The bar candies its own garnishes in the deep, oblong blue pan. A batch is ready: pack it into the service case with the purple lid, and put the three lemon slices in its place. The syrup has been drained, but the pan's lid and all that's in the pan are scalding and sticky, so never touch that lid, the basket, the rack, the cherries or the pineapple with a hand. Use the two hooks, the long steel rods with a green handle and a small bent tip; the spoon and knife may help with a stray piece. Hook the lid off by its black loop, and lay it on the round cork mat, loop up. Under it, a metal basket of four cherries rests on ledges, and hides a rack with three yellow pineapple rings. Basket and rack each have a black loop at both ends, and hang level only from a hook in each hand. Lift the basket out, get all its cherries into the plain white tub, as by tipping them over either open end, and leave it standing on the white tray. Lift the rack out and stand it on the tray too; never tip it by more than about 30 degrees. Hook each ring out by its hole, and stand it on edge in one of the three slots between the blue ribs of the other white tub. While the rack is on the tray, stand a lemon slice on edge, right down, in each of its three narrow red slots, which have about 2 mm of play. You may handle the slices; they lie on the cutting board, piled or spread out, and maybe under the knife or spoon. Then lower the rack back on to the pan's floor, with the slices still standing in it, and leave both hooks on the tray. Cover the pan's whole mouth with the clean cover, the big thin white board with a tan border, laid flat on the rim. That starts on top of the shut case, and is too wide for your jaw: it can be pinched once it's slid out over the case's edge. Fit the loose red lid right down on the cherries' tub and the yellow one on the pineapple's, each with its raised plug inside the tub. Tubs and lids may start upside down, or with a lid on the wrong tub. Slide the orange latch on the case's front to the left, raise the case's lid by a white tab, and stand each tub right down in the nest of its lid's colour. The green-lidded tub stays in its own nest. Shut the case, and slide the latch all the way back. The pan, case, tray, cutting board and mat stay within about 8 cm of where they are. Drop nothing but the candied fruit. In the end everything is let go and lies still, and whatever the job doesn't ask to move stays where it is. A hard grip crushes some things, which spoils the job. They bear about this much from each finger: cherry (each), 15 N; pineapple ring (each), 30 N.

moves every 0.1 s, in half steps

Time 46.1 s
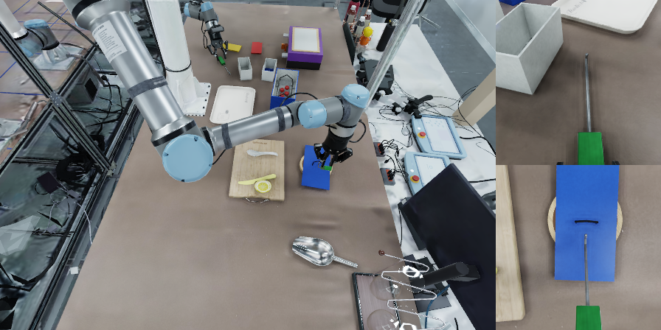C555 R573700386498600492598501482026 L457746626526575439408500460048

L501500496
hold
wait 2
L500500498498502500460
L500500498498502500460
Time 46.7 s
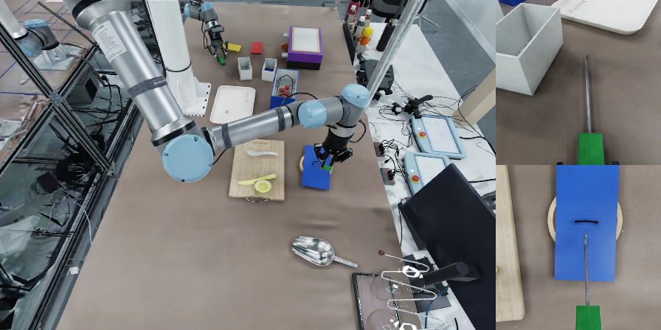C555 R573700386498600492598501482026 L458746625526575439408500460048

L500500498500502500460
hold
L500500500500500500464
L500500500500500500474
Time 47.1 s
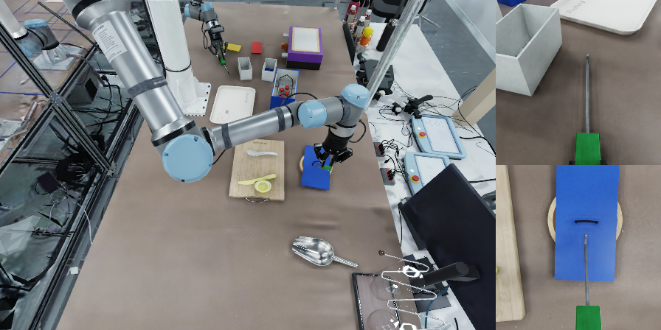C555 R573700386498600492598501482026 L458746625526575439408500461026

L500500500500500500474
L500500500500500500474
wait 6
L502460498
L503420496500498502490
L516388482497492508490
L528370470494486513490
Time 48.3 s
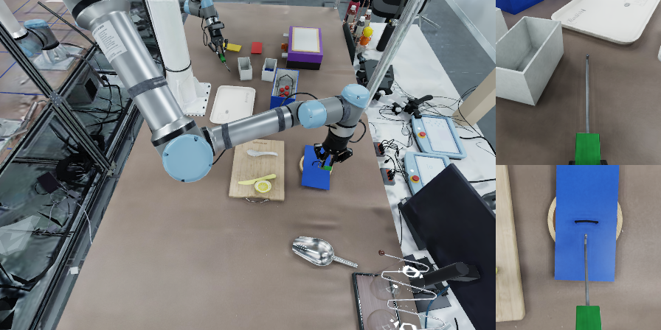C555 R573700386498600492598501482026 L458741625526575439408499461026

L542362452490478519490
L557358440489472524490
L564356431487468528490
L569354427488466530490
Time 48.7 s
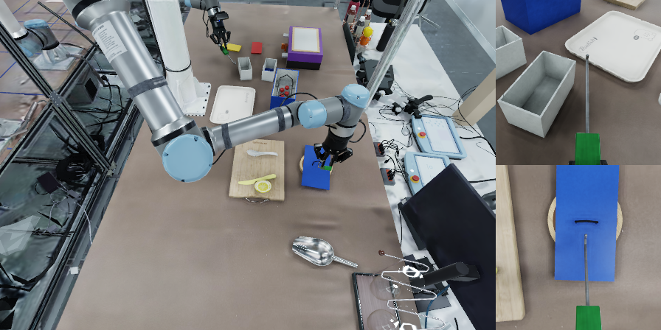C555 R573700386498600492598501482026 L463724619525574438413490452026

L571354424486464532490
L571354424486464532490
L571354424486464532490
L571354424486464532490
